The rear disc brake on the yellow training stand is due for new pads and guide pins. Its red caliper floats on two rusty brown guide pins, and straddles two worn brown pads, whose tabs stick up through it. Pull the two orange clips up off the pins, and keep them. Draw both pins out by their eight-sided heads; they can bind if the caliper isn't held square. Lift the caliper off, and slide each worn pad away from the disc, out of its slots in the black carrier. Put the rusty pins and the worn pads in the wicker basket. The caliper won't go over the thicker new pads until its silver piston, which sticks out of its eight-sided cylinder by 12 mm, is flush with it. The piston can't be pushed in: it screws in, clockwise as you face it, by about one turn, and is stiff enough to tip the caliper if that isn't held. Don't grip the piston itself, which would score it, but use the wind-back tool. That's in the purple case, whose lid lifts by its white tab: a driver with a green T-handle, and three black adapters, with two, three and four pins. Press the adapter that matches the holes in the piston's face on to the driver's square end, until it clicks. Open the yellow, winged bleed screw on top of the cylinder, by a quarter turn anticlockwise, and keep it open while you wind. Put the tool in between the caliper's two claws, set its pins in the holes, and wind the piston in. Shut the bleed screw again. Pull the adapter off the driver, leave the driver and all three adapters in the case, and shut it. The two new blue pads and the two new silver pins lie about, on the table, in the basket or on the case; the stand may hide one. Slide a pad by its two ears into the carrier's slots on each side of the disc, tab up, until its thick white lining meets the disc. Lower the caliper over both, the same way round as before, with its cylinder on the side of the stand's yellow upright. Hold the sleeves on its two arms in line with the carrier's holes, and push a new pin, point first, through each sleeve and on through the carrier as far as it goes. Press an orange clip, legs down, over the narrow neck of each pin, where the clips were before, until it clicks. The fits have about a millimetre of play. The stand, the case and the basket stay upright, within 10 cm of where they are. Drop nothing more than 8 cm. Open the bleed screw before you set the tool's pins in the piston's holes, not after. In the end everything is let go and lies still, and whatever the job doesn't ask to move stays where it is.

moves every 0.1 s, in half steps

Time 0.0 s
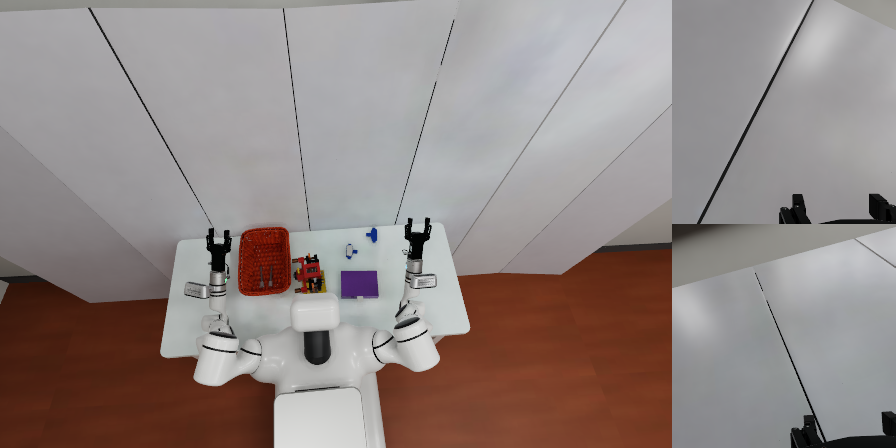C560 R568770406505433574595526518062e553781319 L393775398505441581591470472062e408782303

R512502503494500499500 L505504503487500502500
R527504505487502499500 L507510507472498504500
R552516515464506497500e448546367 L520538513444494507500e564530340
R568534523445510494500e480534349 L530560523425492510500
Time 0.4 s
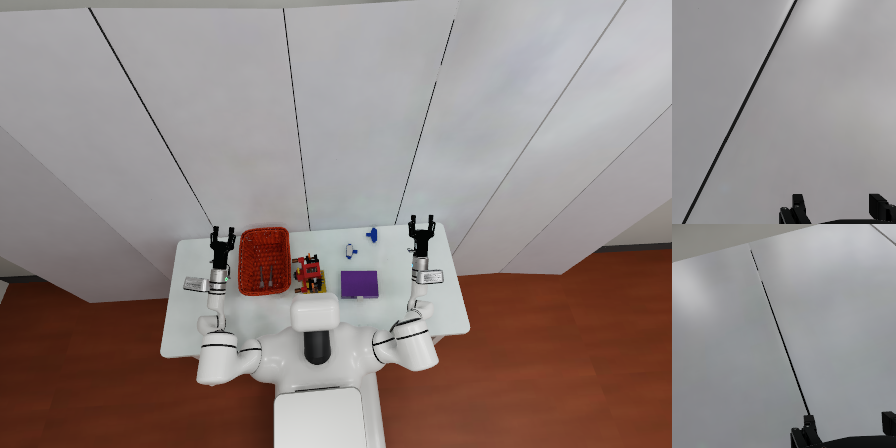C560 R573771410502445583596525515062e549785306 L398778402509462592592467477062e412786286

R582552534426514494500e512514359 L540572530413492515500e467480364
R576568545415514490500 L539576529410490517500e327426419
R552578546410512482500 L542566524416494518500e237368511
R538542521445510482500 L535564505432498512500e272370545
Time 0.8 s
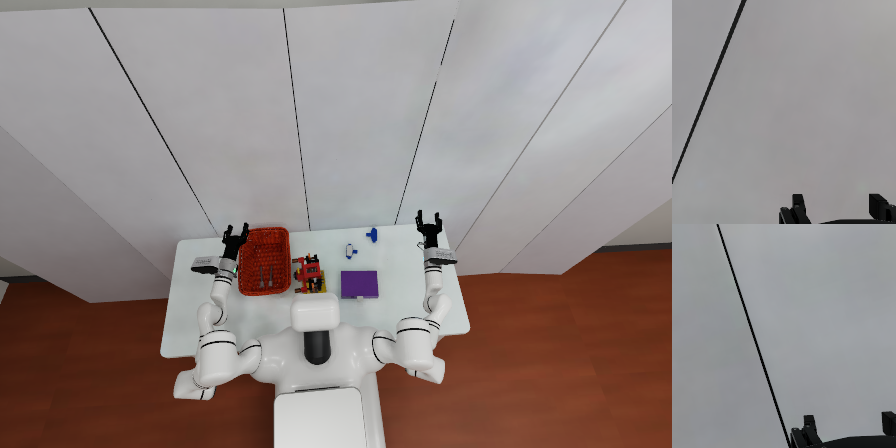C560 R580782419503490599596526500062e559785287 L406786409509502600593464492062e399781273

R527524521457506483500e673414490 L534566498426500520500e287322632
R524532515461504487500 L507542497451498519500e369368612
R512520515455500482500 L514522500454502517500e427374626
R511520505462502489500 L515514498471502508500
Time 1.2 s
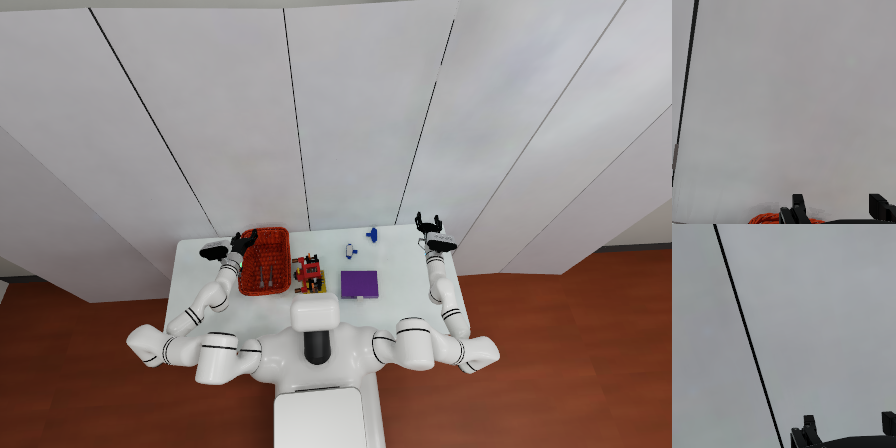C560 R582791422506521598598518490062e591765290 L412798408507542590596472506062e370755294

R499516509451498484500 L534502502469506509500
R474532481433496487500 L543520480451506510500
R448500466432492484500 L560496471449510511500
R434482440440492486500e482336594 L564482446449508511500
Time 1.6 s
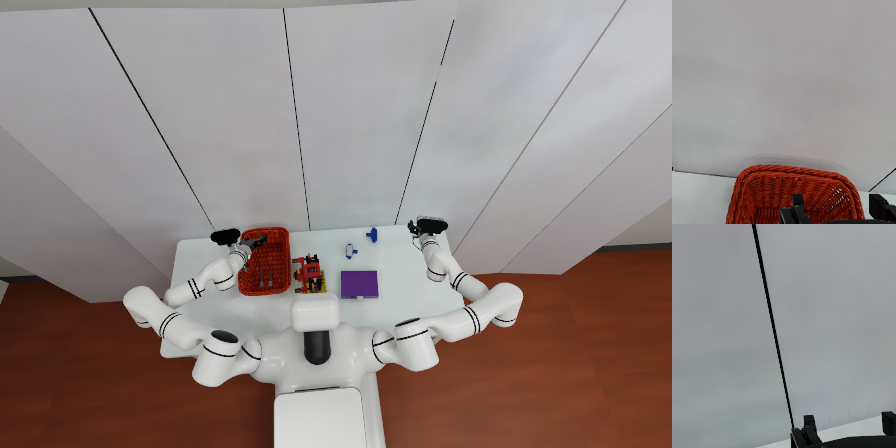C560 R574798415506565576599504489062e602725315 L422801402508571570598481509062e371733316

R421474423448494493500 L567474426449508511500
R414474411454494498500 L573462409453510511500
R416474408459494498500 L571456400455508508500
R413470409463492498500 L570450395457508509500
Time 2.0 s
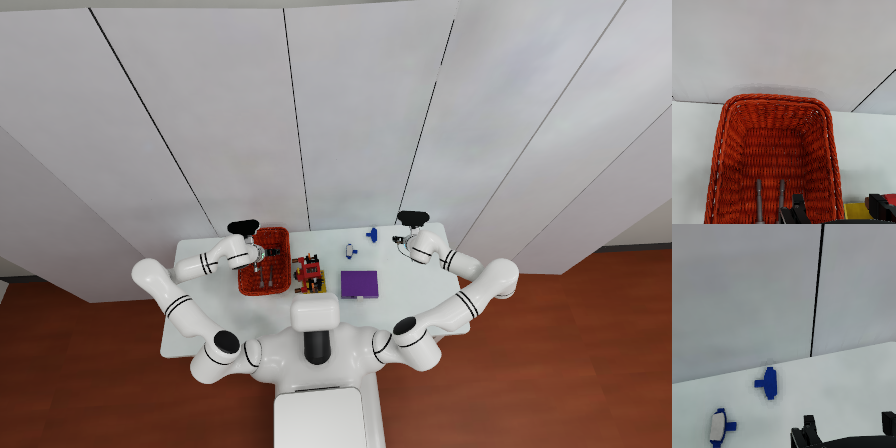C560 R560795398505584553600499492062e596709324 L434796385506590544599489509062e380717330

R412470410467492501500 L565448395459506510500
R411470412467490501500 L565452399458508507500
R407472412467490501500 L561456406456508506500
R401472417467490501500 L542470436462508505500
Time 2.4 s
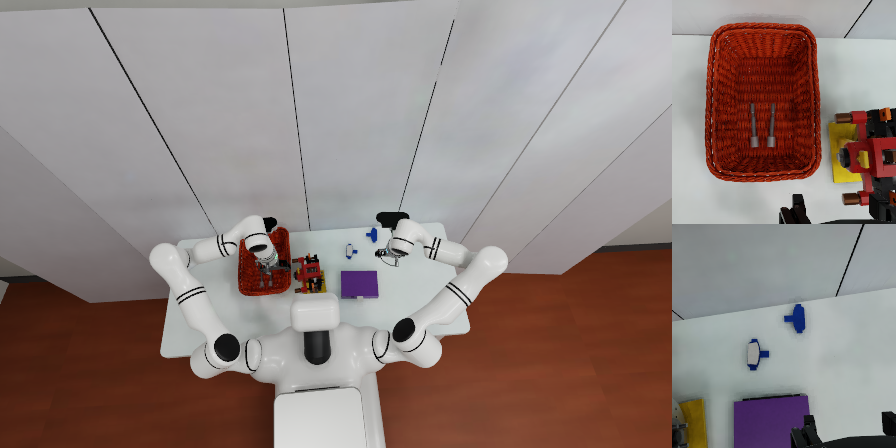C560 R542789379503595531600498497062e588703333 L445786364501599514600498508062e394709339

R398474418466490502500 L528482463470508503500
R396478433466490502500 L511494483483502501500
R398482444467490503500 L505500491494500501500
R423490464476492501500
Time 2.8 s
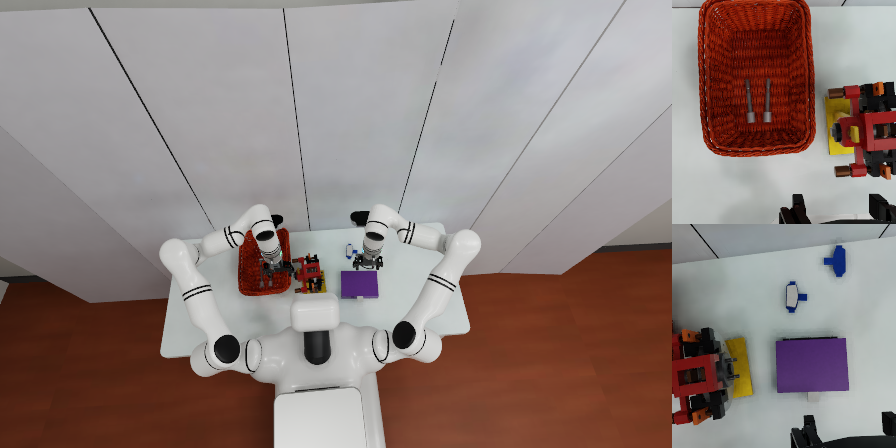C560 R520784365500600505600500503062e572703346 L448784360500600500600500506062e400708341

R452496479484494499500
R479500492491498499500
R491502495
hold
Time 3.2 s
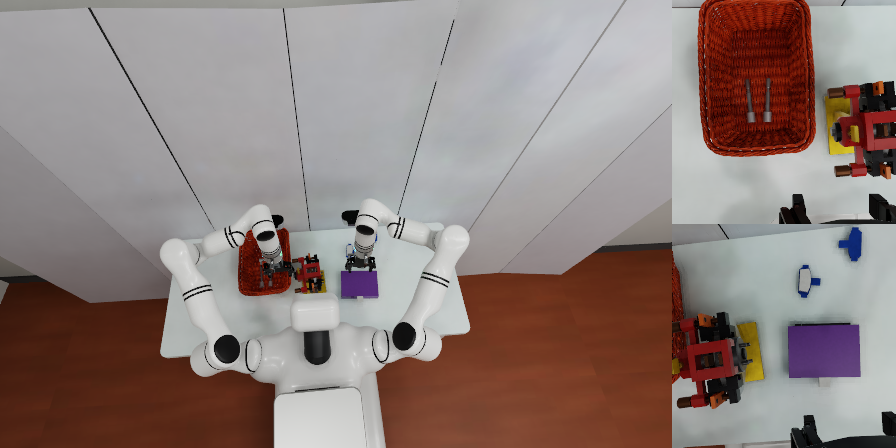C560 R516784363500600500600500505062e566704349 L448784359500600500600500506062e400708342

hold
hold
R501516510506500499500 L513508501500500500460
R500530523510502499500 L525516501500498500460
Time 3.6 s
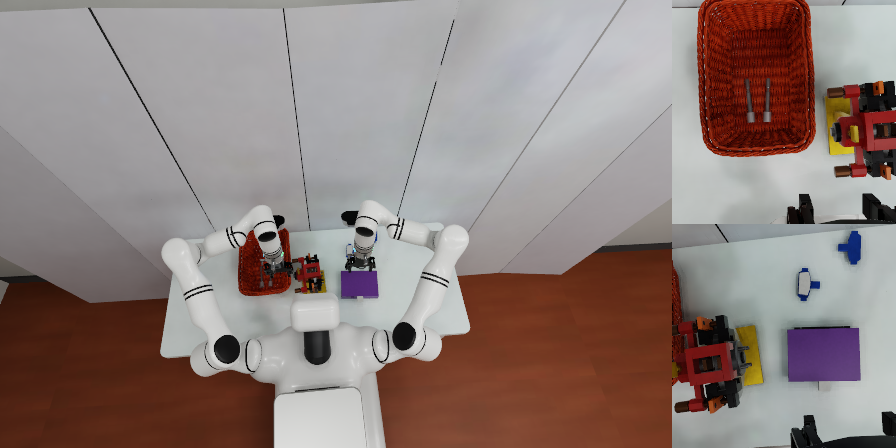C560 R516785364500600501600500505062e566704349 L449785359499600500600501506050e401709342

R498562548514504500500 L554534500499496497473
R496588568519504500500 L574550501499494497492
R493606576520504498500 L590560499499494497500
R491608579519504500500 L594564500499494497500
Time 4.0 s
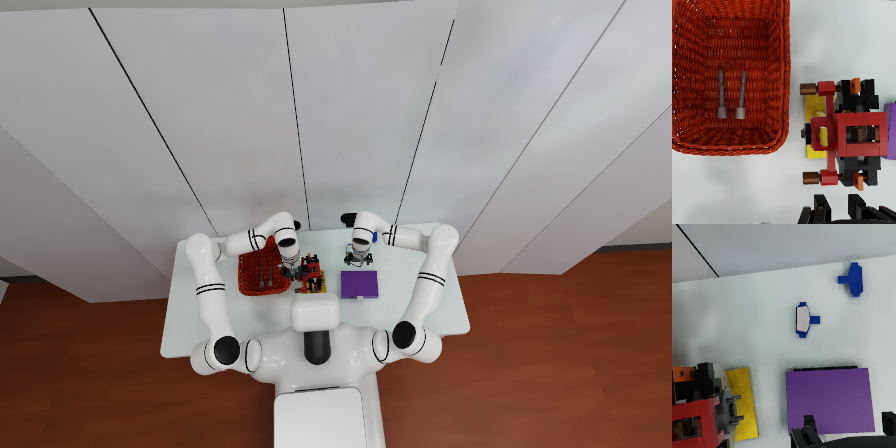C560 R516801377502599514600498501062e565713352 L462794360500600500599499511023e411714347

R490608581519504500500 L579554497
R491610579521506501500 L560544497501498498500
R489610578522504502500 L533534499
R491610579521504501500 L514530500
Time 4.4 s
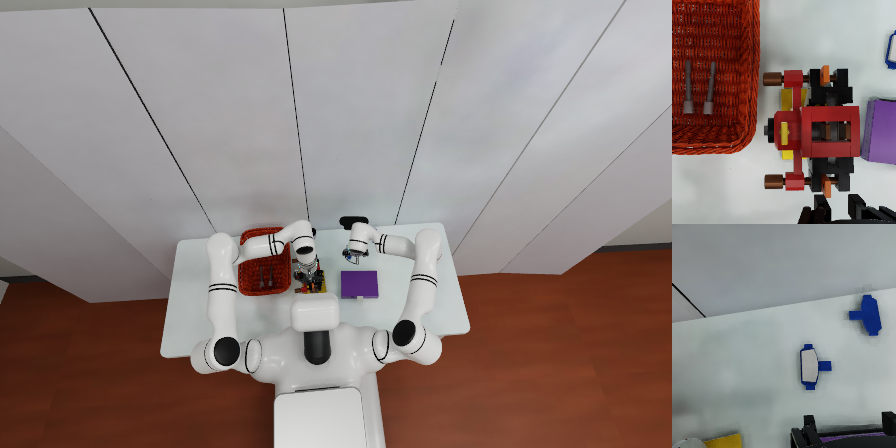C560 R515825398503595532600498496062e559729354 L474804360502600501599498513023e421720349

R490606574521504501500 L502516501
R488602565520504503500 L500506500
R489576540511502502500
R494554522
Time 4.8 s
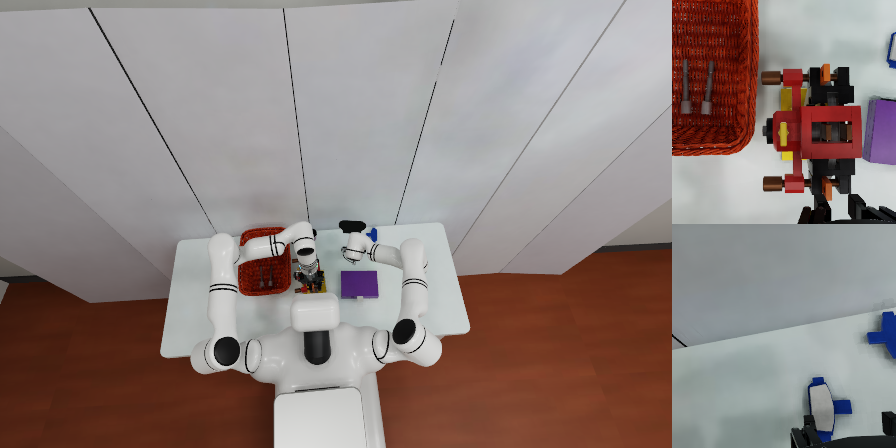C560 R514843410503591542600500493062e553742353 L474805360501600501599498513023e422721349

R494526510
R498510499
hold
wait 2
R500514504 L500516500
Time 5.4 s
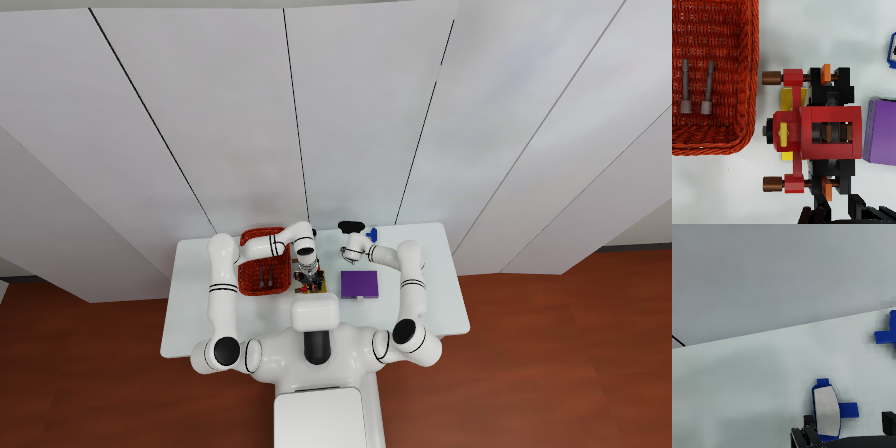C560 R513845411503591542600500494062e551745353 L475806360502600501599498513023e422722349

R501526510 L499534502497500501500
R500540514 L498542499
R499548516 L500542500
R498544511 L501538498
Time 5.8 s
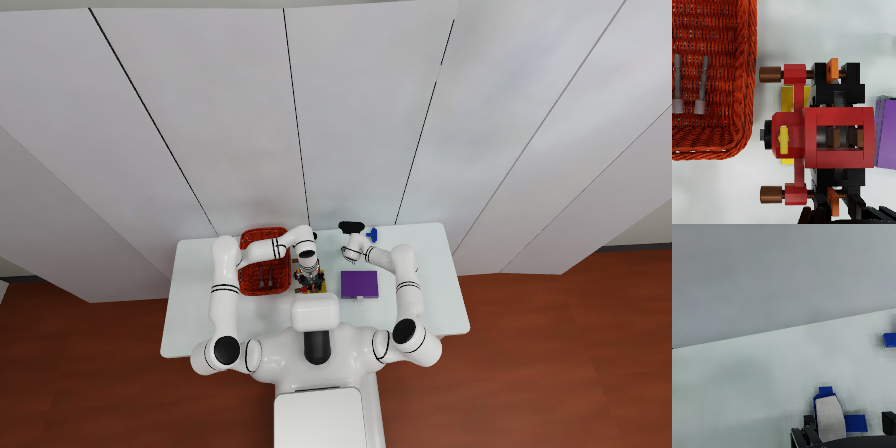C560 R514852415503590542600499494062e547749351 L475814360501600500599499514023e422726349

R496536507 L501532498
R497524505 L501518498498500499477
R496514502 L498506499498500499477
R497508501499498502460 L497500501500500500488
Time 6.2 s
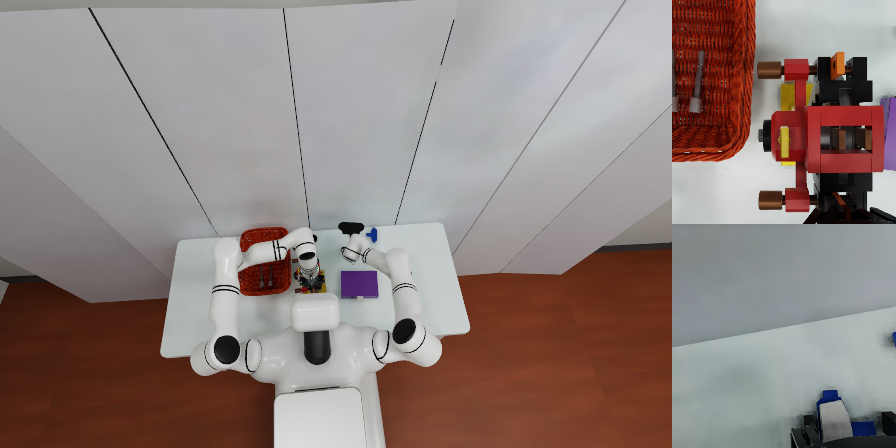C560 R513856416503590543600500494056e544752350 L475817360502600499599498514006e422728349

R498506496499500502460 L500500500500502500495
R500500500500500500460 L500500500500500500495
R500500500500500500460 L500500500500500500495
R500500500500500500460
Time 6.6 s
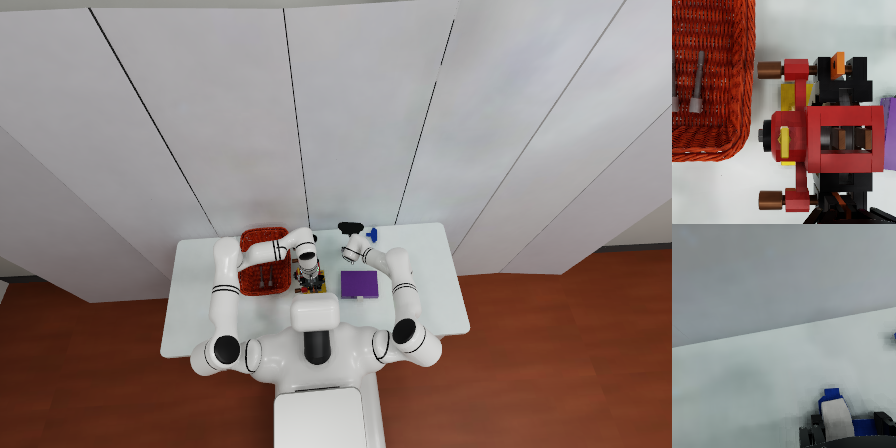C560 R513856417503590543600500494049e544752350 L475817360502600499599498514006e422728349

R502500501500500500460
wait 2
R502484501 L500486500
R502468501 L500472500
R510458492500508500490 L498454496
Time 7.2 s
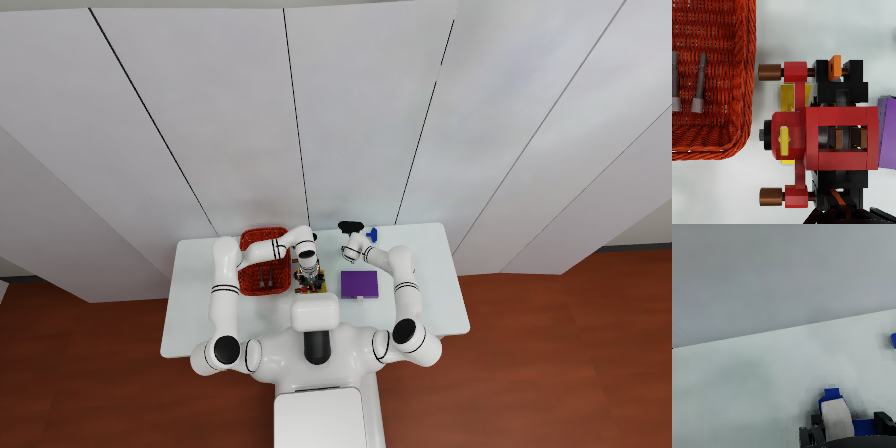C560 R513853416502591542600500495049e545750351 L475814360502600499599498514006e422727349

R515456479499516502490 L495448492
R531450446494532501490 L466450475
R548444419494548501490 L442456453498500499495
R558450399494554499490 L412498445
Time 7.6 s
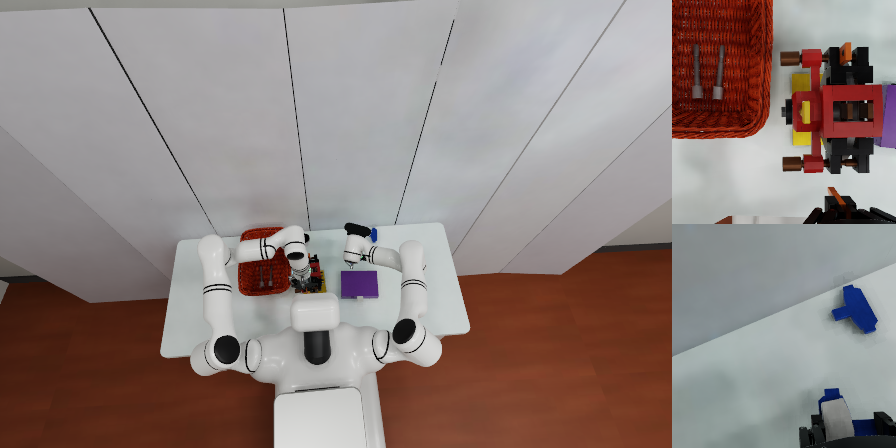C560 R517844404510592537596502471048e553744353 L470805354503600498599497513006e415722348

R563456391494556499490 L397536450
R563466384497558498490e537516485 L394572458
R564476382498560496490e531530480 L402588468
R562494376498560496490 L407600471501498503495
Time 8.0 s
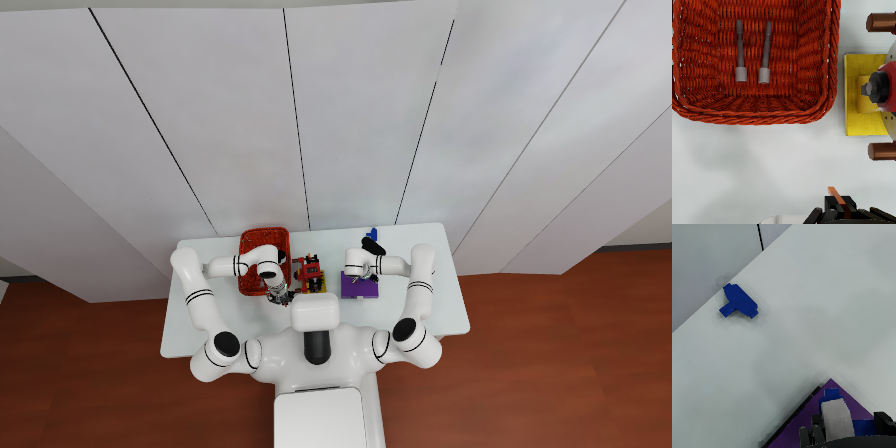C560 R531837377526593526570500428048e560747350 L448820345502600498599498512006e394730340

R559504374500560496490 L411602473
R559526379501560494490 L415604473
R555544381501558494490 L414604472501496503495
R542560406501544494490 L429586475
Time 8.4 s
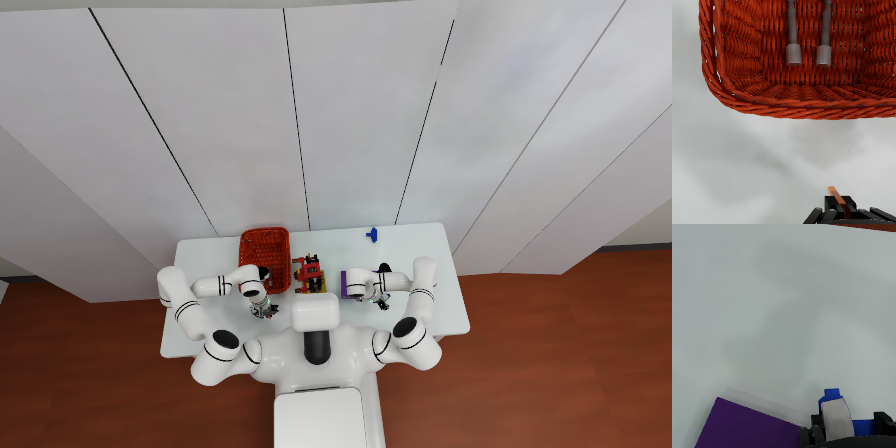C560 R542841355537592515536500407048e563756344 L432838340501600499599499512006e383740330

R528570432500532496490 L444568477502498501495
R511562467501518498490 L470554488
R502552485e495532474 L485546493
R498532499e497522482 L503528499
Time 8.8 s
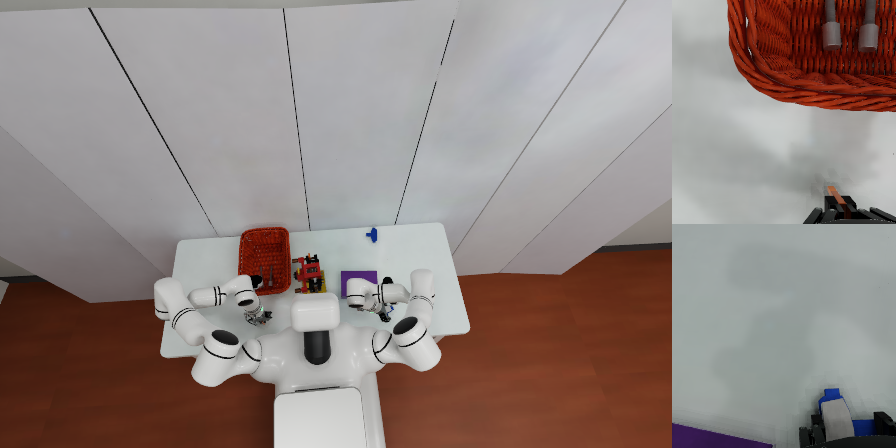C560 R546853347541591510523500403048e562765338 L425850338500600500599500513006e379745323

R499518497 L502516497
R500506500 L501506498
hold
R500500500500500500514 L500502500499500502514
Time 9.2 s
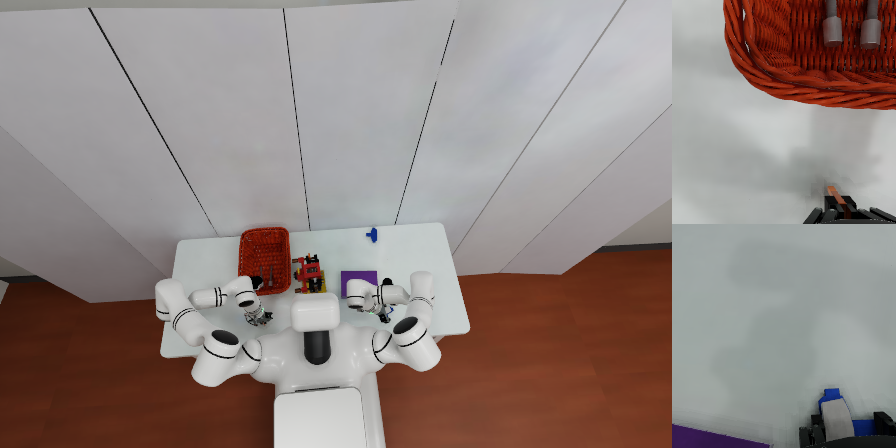C560 R546855347541591509523500403048e562766336 L425852338500600500599500513006e379747323

R500500500500500500514 L500502500499500502511
R500500500500500500512 L501500498500500500509
hold
hold
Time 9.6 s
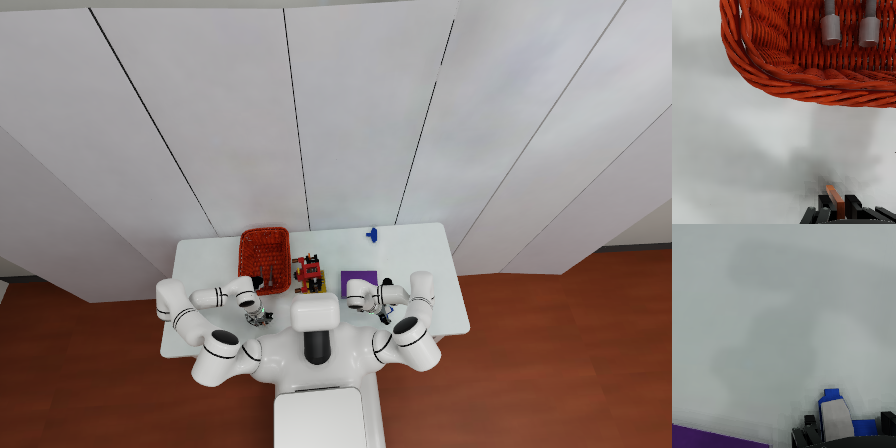C560 R546855347541591509523500403061e562766336 L426852337500600500599500513016e379747323

hold
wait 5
R494486499 L500484500
R488472497 L500468500
R478456501 L504454509500500500506
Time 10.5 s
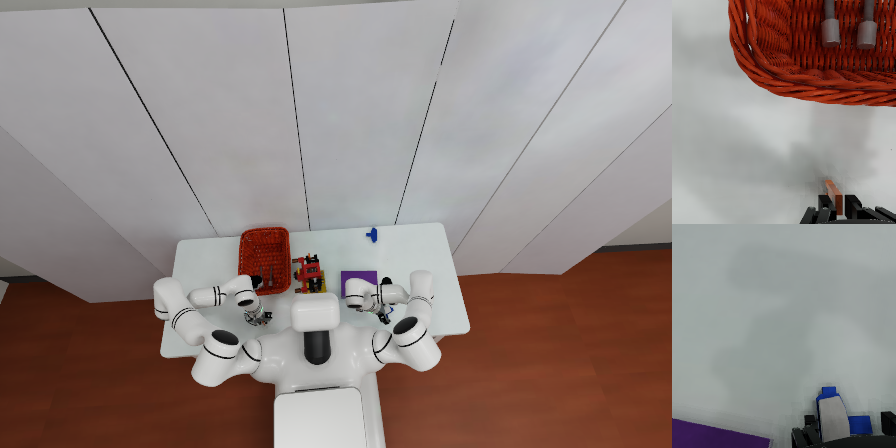C560 R544852346541591509523500403061e561765338 L425848337500600500599500514017e379744324

R475446503500498500500 L506450513502500501506
R479444534502486501500 L519434533
R483446562503476502500 L532420551
R490450600508466503500 L542406568
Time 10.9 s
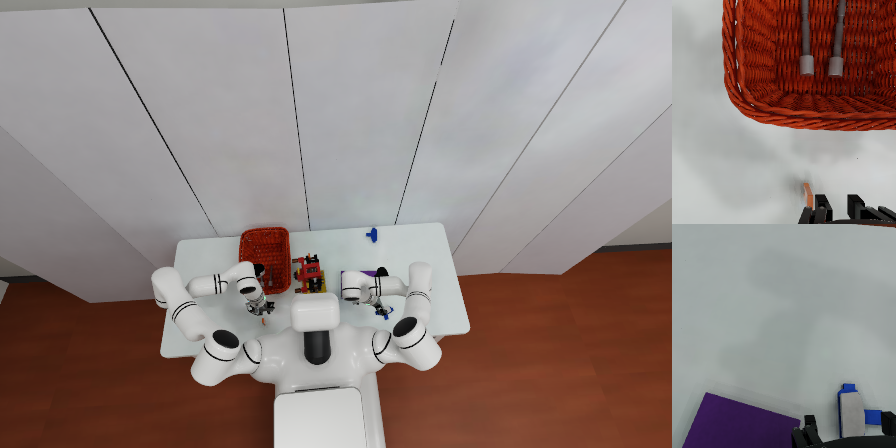C560 R540841355538591515536500407061e560760343 L430834344500600500599500514022e382736329

R492456620508458503500 L544400570
R495476633512452500500 L550398571504502500500
R496494636513450498500 L552398572506502501500
R498514633514448497500 L560406575506502501500
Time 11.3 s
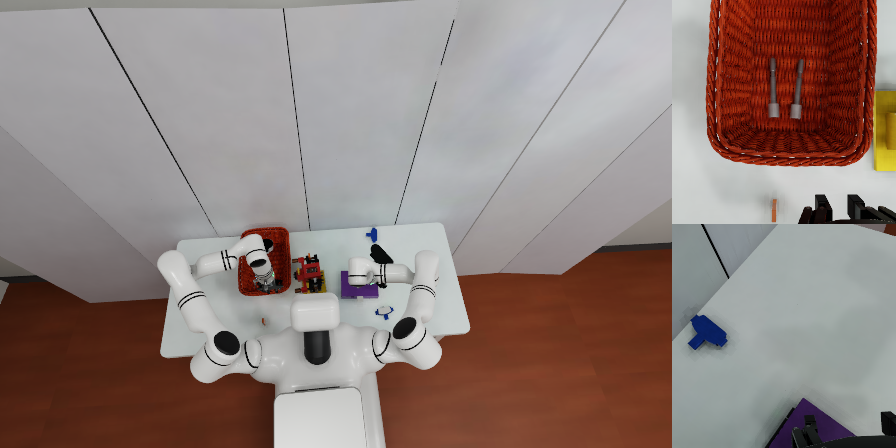C560 R538838381529590534567506426061e564751347 L439814359499600502599501514022e391725339

R498524633518446494500 L569412578507502500500
R498530628520442491500e519506488 L585434579506504499500
R497530627523438489500e520516482 L592450583508502498500
R499524619524440484500 L600474581507502497500
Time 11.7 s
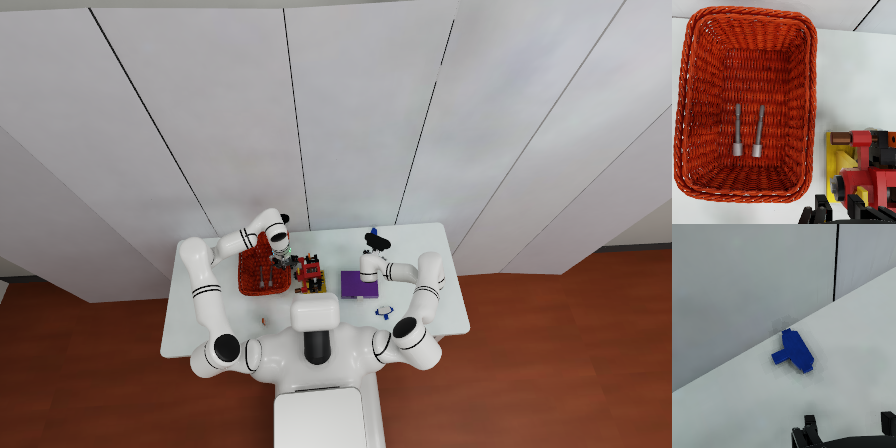C560 R537844407516581557593507464061e567751345 L454801376499600507599499515022e408720346

R495514615525442483500 L602492582506504499500
R490498595523454486500e507520485 L588508564506504499500
R494496567516468489500e505524484 L574514548
R497510538508484495500 L541522525
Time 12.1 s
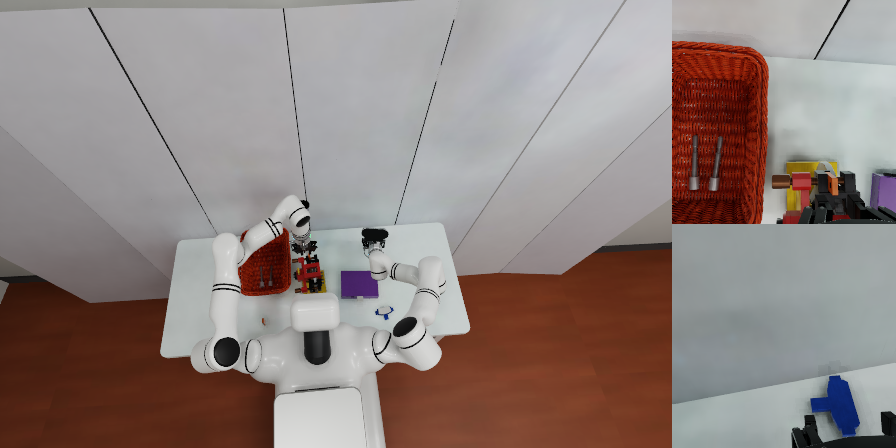C560 R536845425505571570600500493061e568754343 L469803389500599510599498514022e425721349

R500516526 L521526508
R497510512 L507518500
R495502504 L503508499
hold
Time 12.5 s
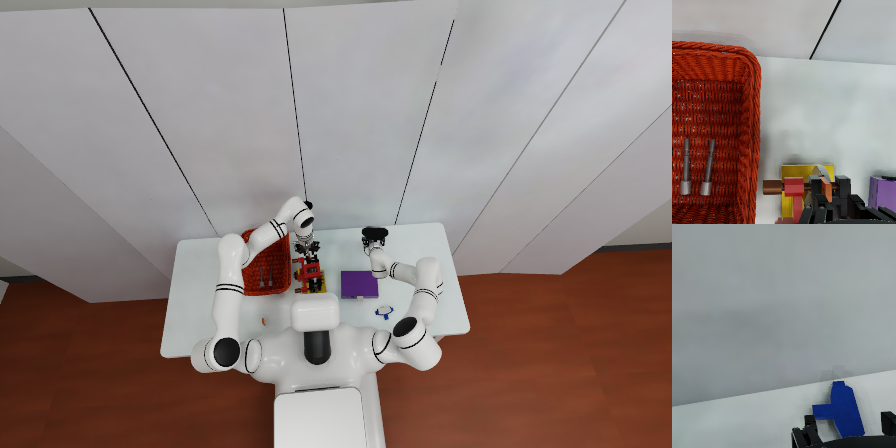C560 R536846427504571571600500495061e566755343 L470805390500599510599498513022e428723349

hold
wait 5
R499510509 L499516502
R500520519 L500532504
R496528526 L498542503
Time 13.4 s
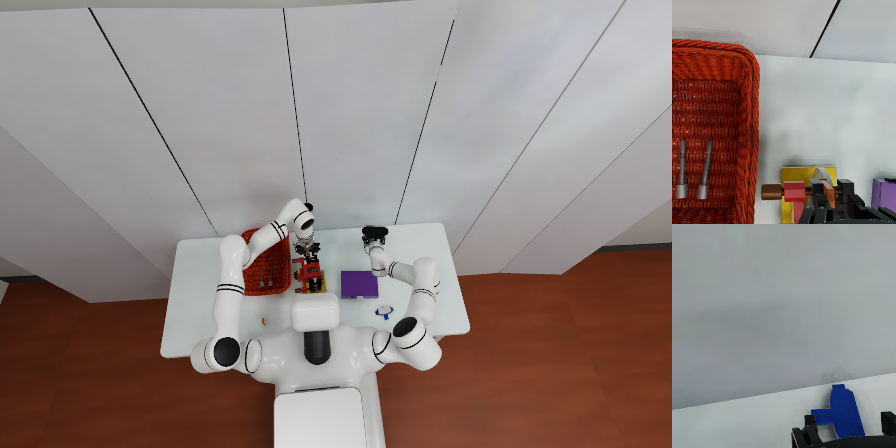C560 R537849431504570571600500494061e563756344 L470809390501599511599498513022e428725349

R492532528 L501542503
R491530525 L499538502
R490524520 L501532503
R493516512e476518492 L500518500499498502479
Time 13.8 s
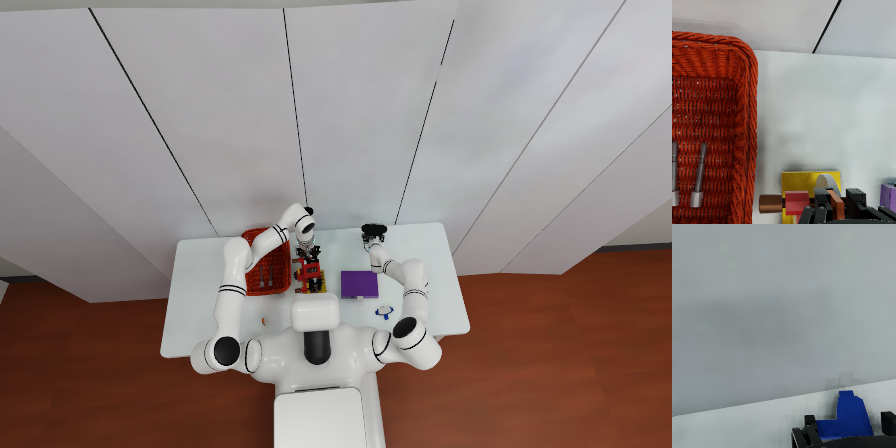C560 R536854436504570571600500495061e556760344 L470816391500599510599498513017e429729349

R493510507e485516493 L501506498499498502479
R497508501497500501460 L503498499500500500489
R498504499499500502460 L502498501500500500496
R497500501500500500460 L500498500500500500495
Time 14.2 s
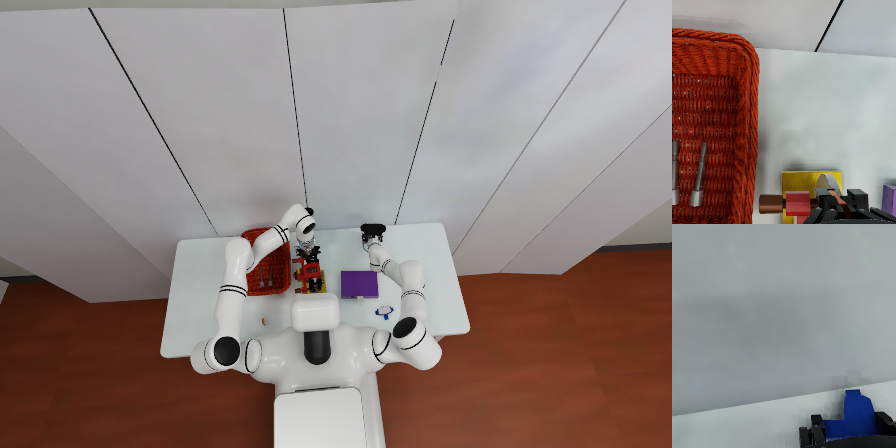C560 R536855436503571570600500495048e554761343 L470817391500600510599499514006e430729349

R503500499500500500460 L500498500500500500495
R500500500500500500460
hold
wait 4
R500484500 L502484501
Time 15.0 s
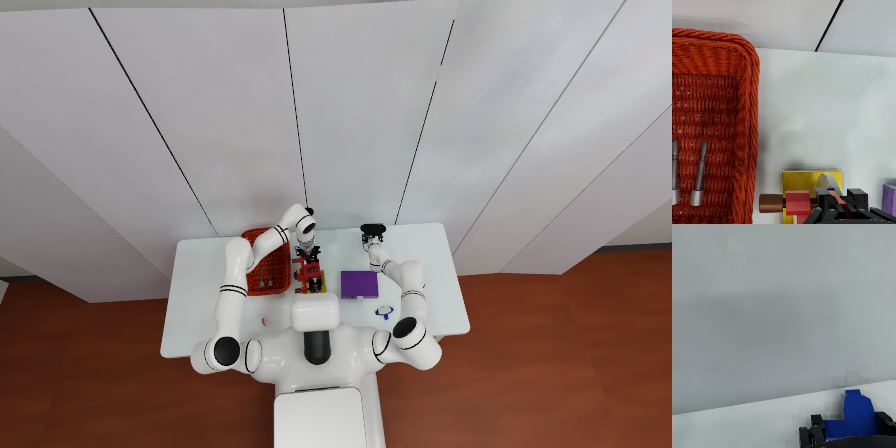C560 R535855436503571570600500495049e555761343 L470816391500600510599499514006e430729349

R500468500 L502472501
R511466490500498500490 L497456501
R520470479500496500490 L492450502
R540476440498490499490 L461436495
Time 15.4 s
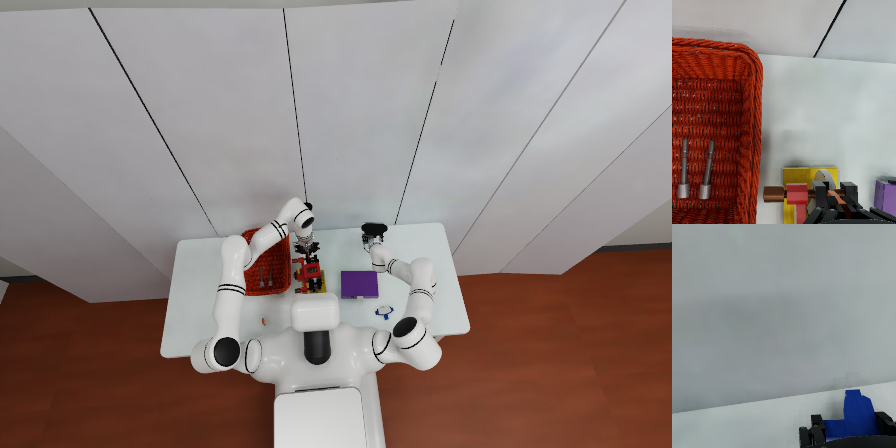C560 R535849431500571570600501499049e565756342 L469807390500600510599499513006e427724349

R556474410497484498490 L432428484499500502495
R574478388495478497490 L405448455498498503495
R579476384497476498490e624466405 L403470428
R571490374498474499490e609478381 L411510405498498503495
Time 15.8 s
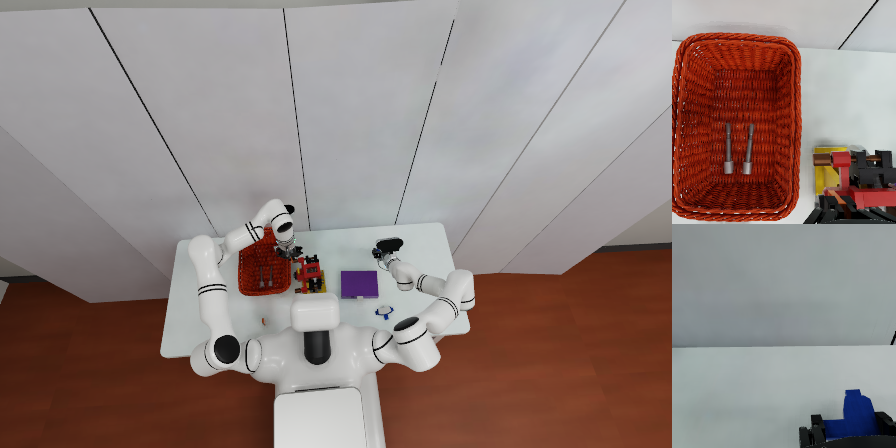C560 R543844412489573567599501515049e586751331 L456798381499600509599500513006e411719347

R565502368499474497490 L418536400
R549518363501474498490 L434566401
R537526368504474500490 L442582412
R523536387503480499490 L451602423
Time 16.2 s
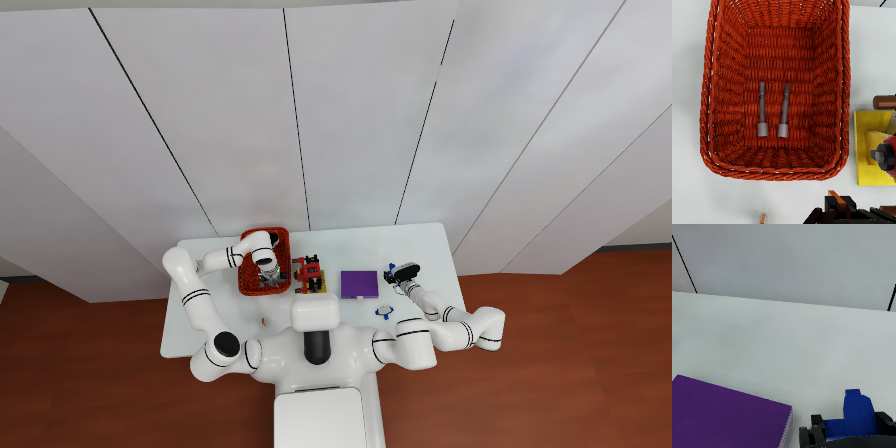C560 R553847385475571566593500536049e599751302 L441812360497600509599501514006e392727339

R514538412500488500490 L457612433
R500534458 L465620446499500497495
R500540481 L472626457
R494524499 L479620473
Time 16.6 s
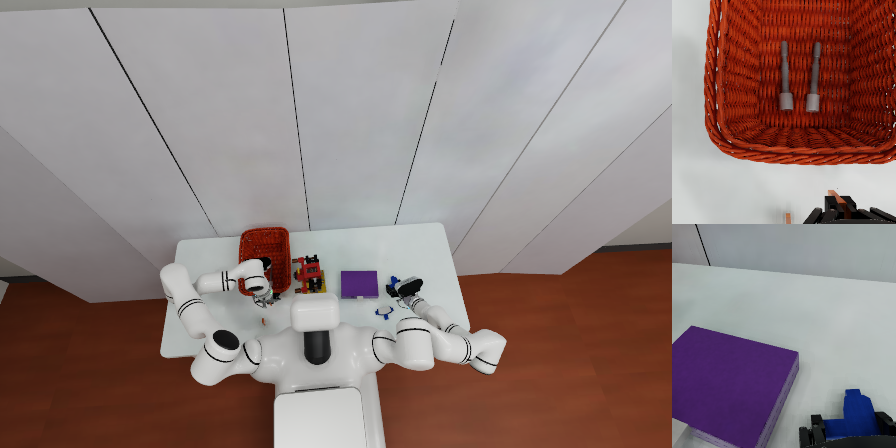C560 R555853376473571565592500539049e597757289 L434833352498599510599501513006e385739332

R496514500 L487610483
R497504501 L496580491
L503556492
R497498501500500500514 L506532499
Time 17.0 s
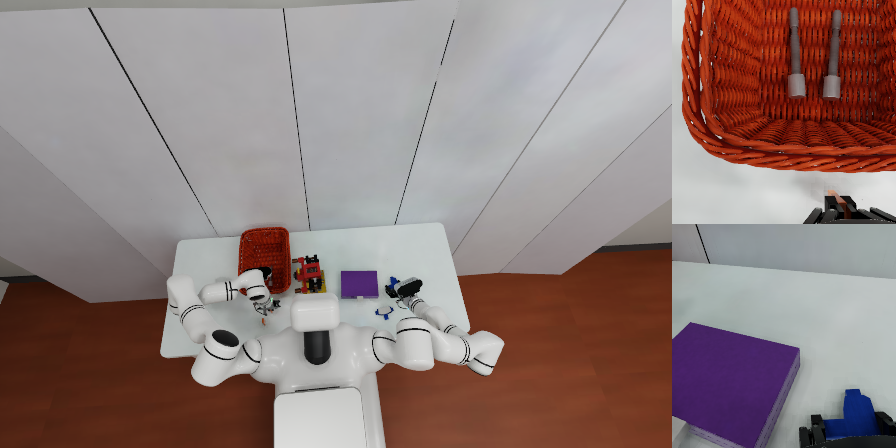C560 R554855376472571565592500539049e596758289 L432850350498600510599501514006e385750328

R497498501500500500514 L503518495
R497498501500500500512 L502508497
L500506496
L501504498501500498514
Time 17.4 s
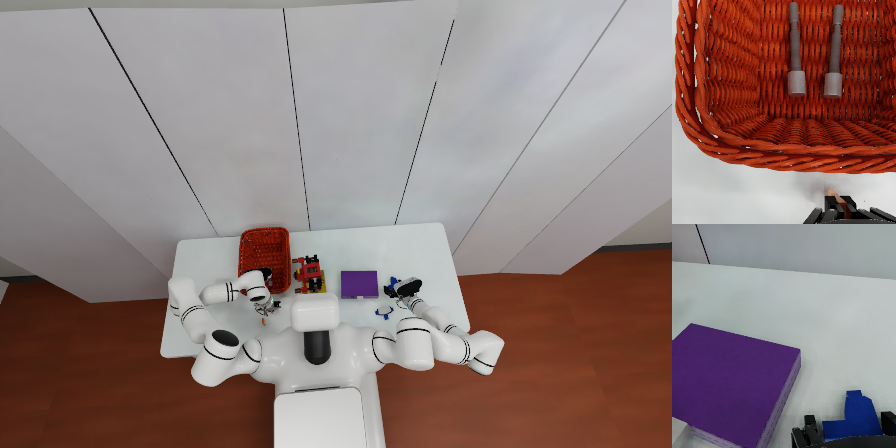C560 R554855376472571565592500539061e596758289 L432851350498600510599500514006e386751327

L502504497501500498511
L500502496500500500509
hold
hold
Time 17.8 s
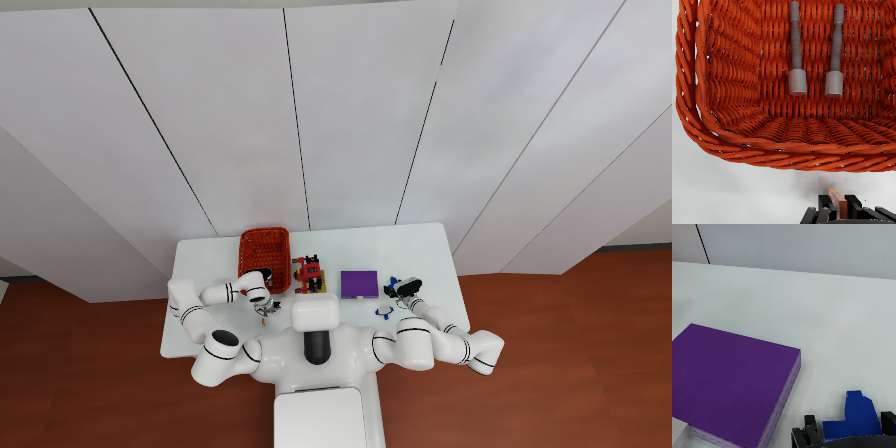C560 R554855376473571565592500539061e596758289 L432852350498599510599500514016e385751327

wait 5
R505490489 L501484498
R508478479 L502468497
R516470470 L502444504500500500505
R519466469 L504428505500500500505
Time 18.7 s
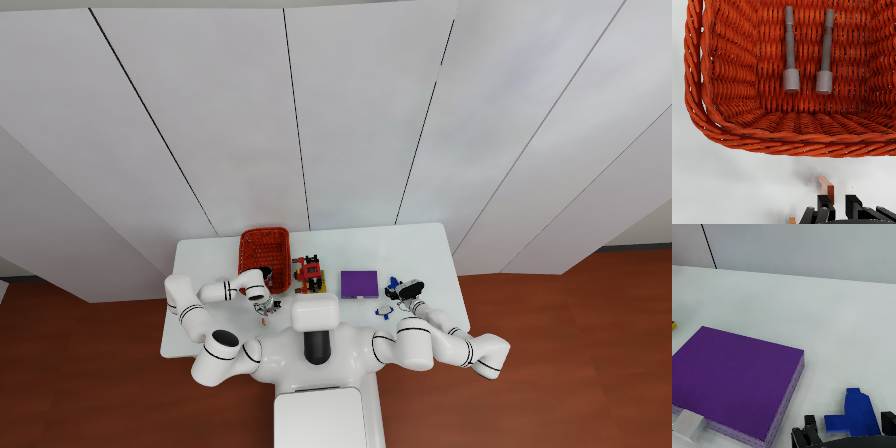C560 R555850372472571565592500539061e598753289 L433844348500600509599499514019e385747329

R502466473484508499500 L517404518499500502500
R485468479467516501500 L531388526497500501500
R476458504463518496477 L541378537497502498500
R474460515462520493477 L536378534494502499500
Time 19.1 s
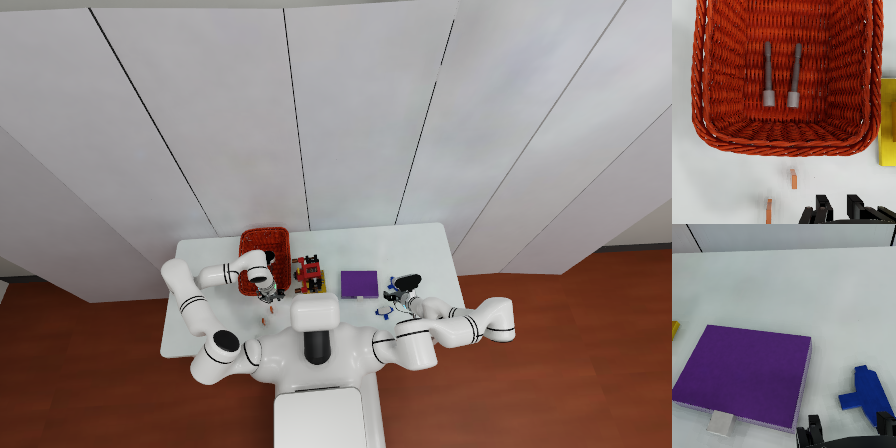C560 R551845366479585548596510526047e602737310 L440822352501600505599499514020e389735336

R453468515464520494485 L542386550494500499500
R446478516466520493500 L554396561494500499500
R423488502470518491500e434510595 L571420572
R409494491474518489500e428546575 L585440576498502496500
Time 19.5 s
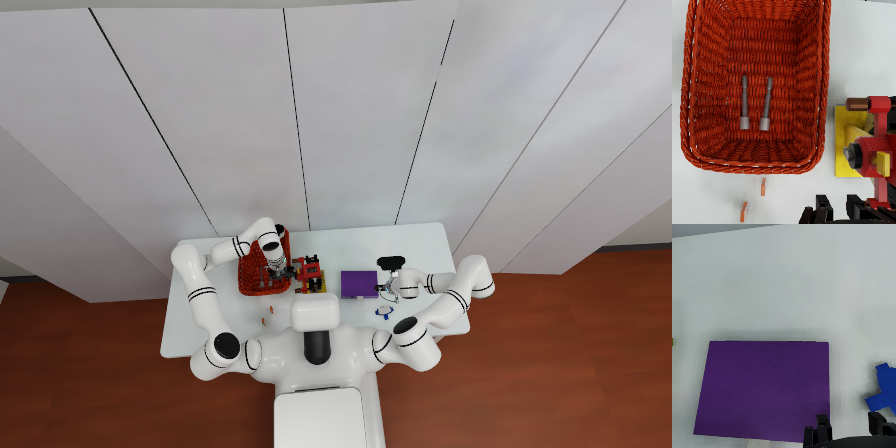C560 R542841368489594532599507511039e592730333 L449805364501600502599499515020e399725343

R400502452477516491500 L574464560
R398496444487510490500 L558478547
R412492452493504493500 L533502523
R430492461496500495500e433548524 L515516507
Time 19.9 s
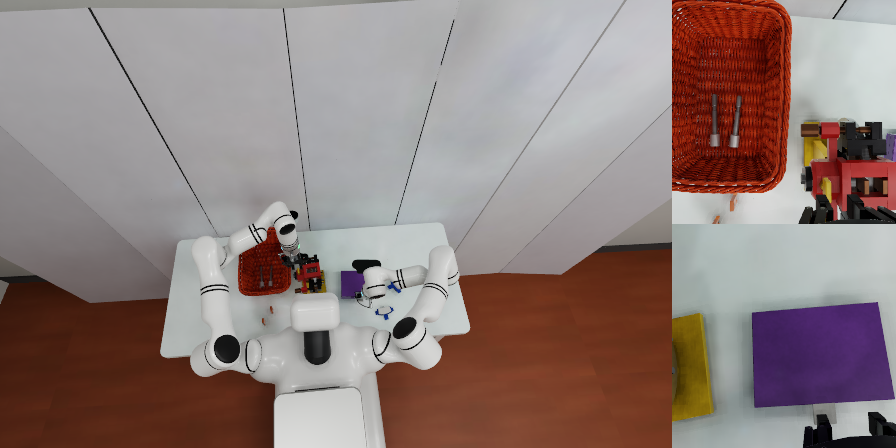C560 R523841358500598521600501499039e573741346 L461801373503600501599497514020e412723348

R465506481e467542503 L503514499
R482520491 L499504502
R500516500
R497506501
